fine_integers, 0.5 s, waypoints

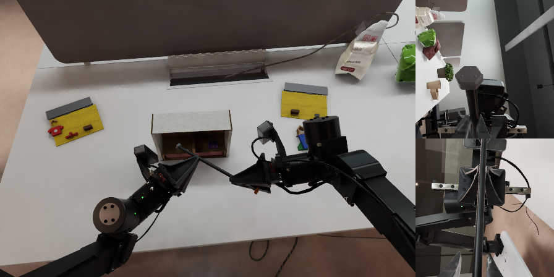R 356 -69 252, -2 98 -22, 13 -21 -97, 21. L 409 17 237, 54 -80 25, -13 21 97, 6. Camera 164 0 748, 51 -3 -86, -6 -100 0
35646,-6886,25180,-17860,-1313,-703,2120,40935,1722,23652,12716,3945,4966,599

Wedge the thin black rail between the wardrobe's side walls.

36500,-12099,24471,-18486,-1616,-1133,2086,41393,2332,24387,12672,4733,5466,0
